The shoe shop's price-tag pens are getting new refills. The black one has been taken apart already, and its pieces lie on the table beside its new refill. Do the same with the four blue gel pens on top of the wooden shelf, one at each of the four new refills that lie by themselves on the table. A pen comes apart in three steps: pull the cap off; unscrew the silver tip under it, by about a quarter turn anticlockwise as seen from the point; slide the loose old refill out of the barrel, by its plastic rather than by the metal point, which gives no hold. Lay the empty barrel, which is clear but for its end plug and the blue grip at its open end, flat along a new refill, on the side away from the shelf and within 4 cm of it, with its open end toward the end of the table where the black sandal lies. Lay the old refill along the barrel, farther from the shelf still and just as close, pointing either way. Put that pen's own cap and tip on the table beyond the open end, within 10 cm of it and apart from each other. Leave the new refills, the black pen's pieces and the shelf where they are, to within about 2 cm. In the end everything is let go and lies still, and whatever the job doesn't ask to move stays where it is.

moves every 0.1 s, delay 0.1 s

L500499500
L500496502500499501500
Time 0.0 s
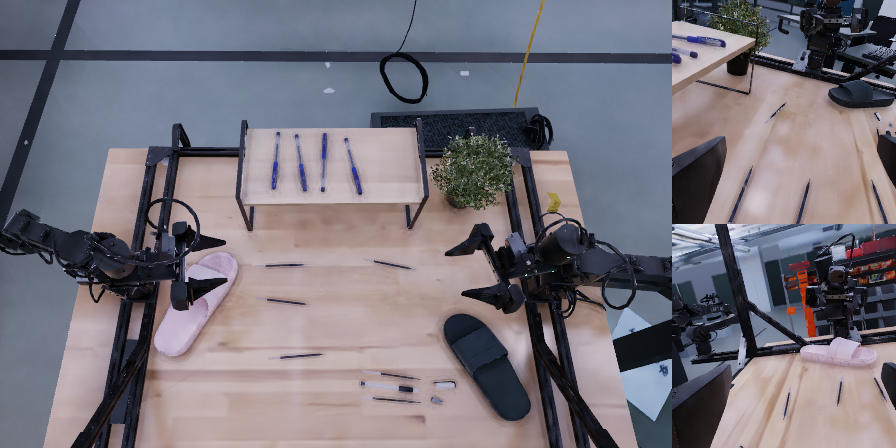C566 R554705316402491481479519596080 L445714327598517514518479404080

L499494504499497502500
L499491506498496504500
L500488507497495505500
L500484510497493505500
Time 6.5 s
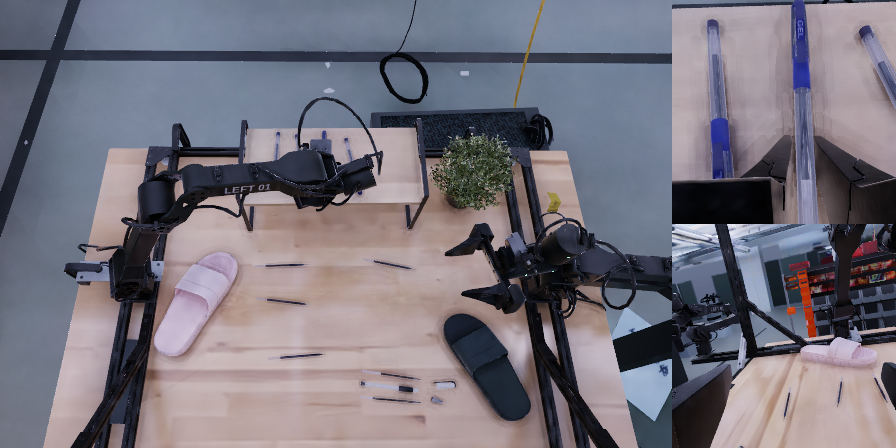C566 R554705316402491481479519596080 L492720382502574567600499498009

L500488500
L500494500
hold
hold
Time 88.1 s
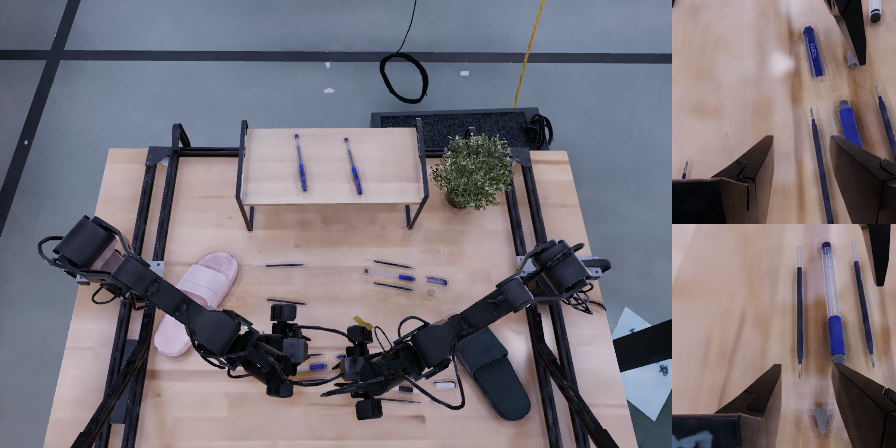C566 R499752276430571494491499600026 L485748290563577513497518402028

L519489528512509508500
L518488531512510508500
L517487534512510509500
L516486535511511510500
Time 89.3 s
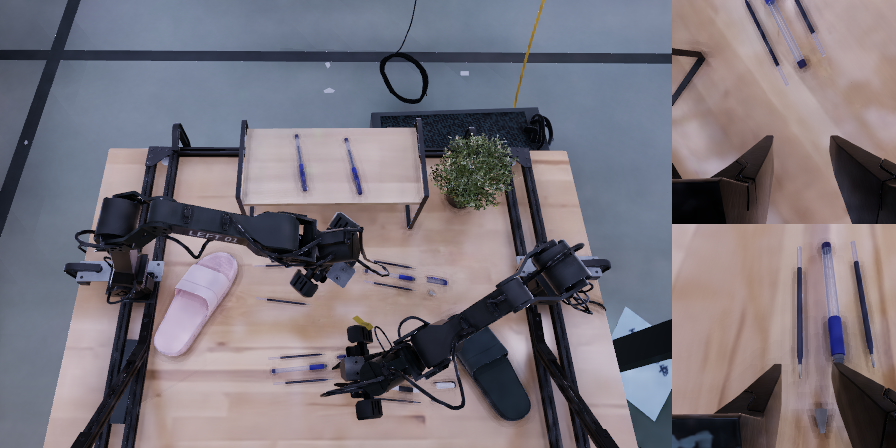C566 R499752276430571494491499600026 L501730334540588525443545431028

L493482544505513510500
L491483542505513510500
L489483540504513509500
L487483538503513509500
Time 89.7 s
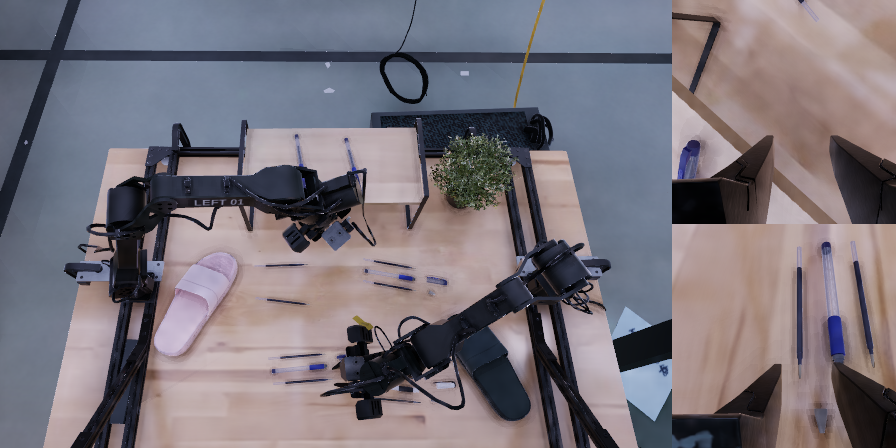C566 R499752276430571494491499600026 L498722355531592525424539448028

L485483536502513508500
L484484534502512507500
L483486531501512507500
L483487528501511506500
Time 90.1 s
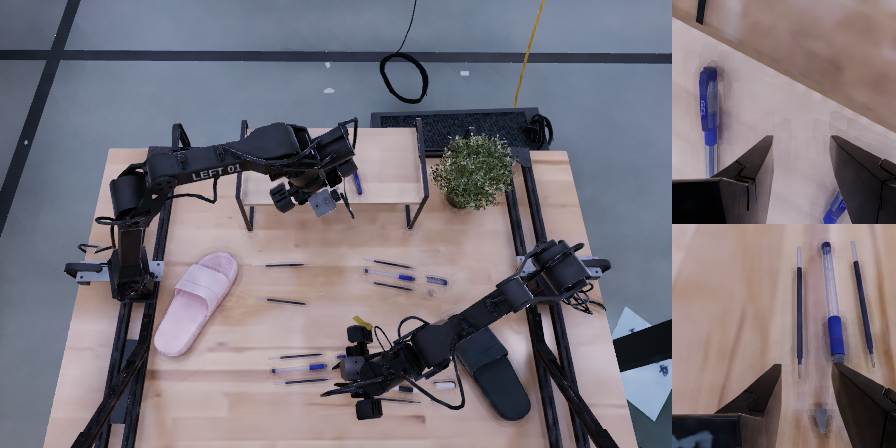C566 R499752276430571494491499600026 L492716369525594523413532463028

L483488525501510505500
L484489522500509504500
L486490519500508504500
L487491516500507504500
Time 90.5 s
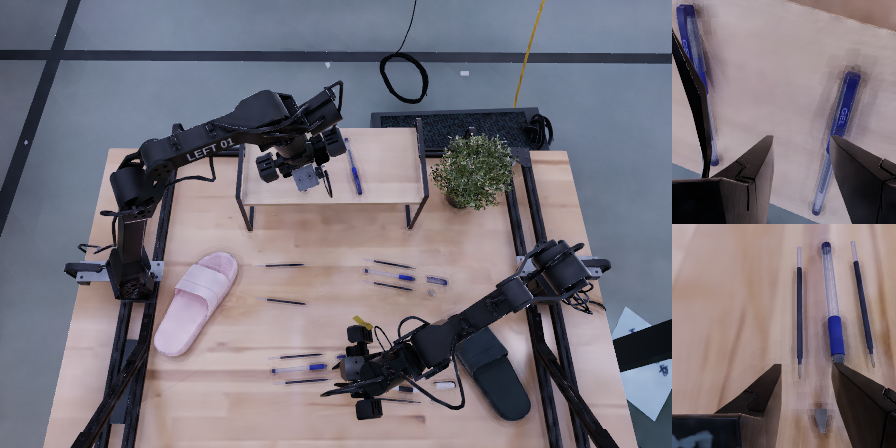C566 R499752276430571494491499600026 L485711379521596520407526476028

L489493512500506503500
L491494510500505502500
L493497507500504501500
L496498504
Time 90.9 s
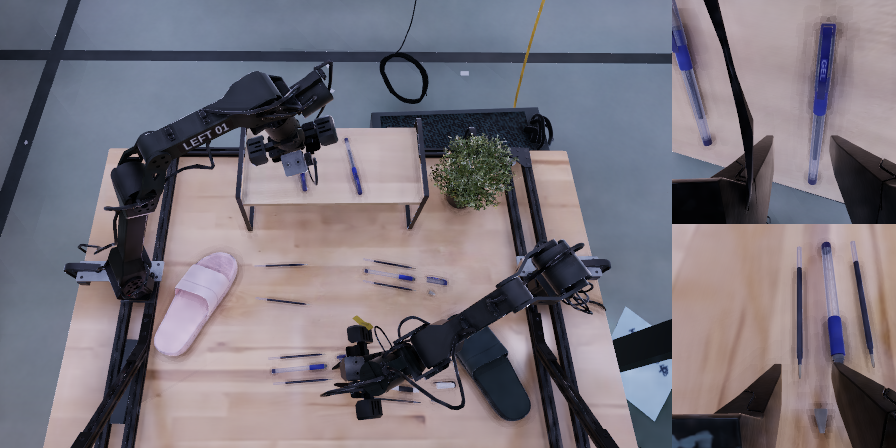C566 R499752276430571494491499600026 L481708384519596519404523483028

hold
hold
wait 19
L500506500499500502500
L499512501499500504500
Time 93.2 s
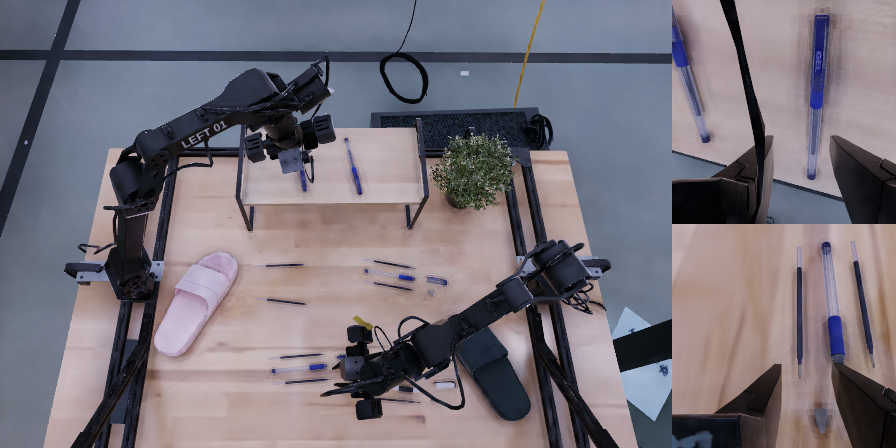C566 R499752276430571494491499600026 L480708385520596518404523484028

L499510500499500504500
L499510500499500504500
L499512501500500504500
L499510501500500503500
